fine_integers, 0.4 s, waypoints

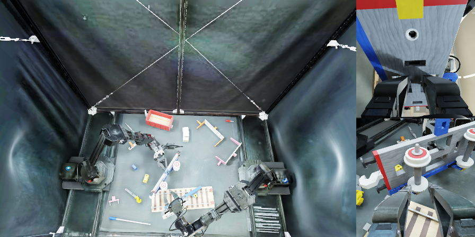R -105 48 110, 83 49 -27, 50 -87 -4, 24. L 5 56 109, -85 -52 1, 0 2 100, 15. Camera -229 15 1235, 45 -1 -89, 2 -100 2
-10465,4827,11031,-21986,-5524,-16411,2418,500,5633,10916,14031,-8011,-7826,1506

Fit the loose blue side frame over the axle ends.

-11844,2993,11197,-21896,-9442,-14433,2516,498,5642,10931,14020,-8003,-7829,0
